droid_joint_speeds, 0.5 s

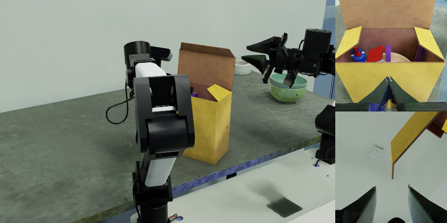R joints 91 36 28 12 65 144, 166 -99 316, 90 43 0, -37 77 -52, 33. L joints -22 45 39 -25 37 22, 211 108 229, 40 -81 -43, -90 -44 0, 0. Camera -640 667 592, 78 -49 -38, -53 -85 0

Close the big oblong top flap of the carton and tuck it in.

[-0.50, 0.22, 0.01, 0.19, -0.49, 0.10, 0.82, 0.00, 0.00, 0.00, 0.00, 0.00, 0.00, 1.00]
